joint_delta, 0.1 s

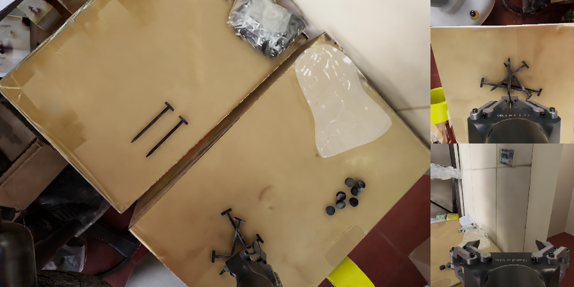R joints -104 59 70 135 42 -33 -22, 420 -334 205, 93 27 -25, 27 -96 0, 102. L joints 121 72 -71 -116 34 -25 24, 403 3 71, 19 -20 -96, 71 70 0, 3. Camera 596 150 729, -5 -12 -99, 1 -99 12

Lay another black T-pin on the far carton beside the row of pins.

L496497499498498497499497
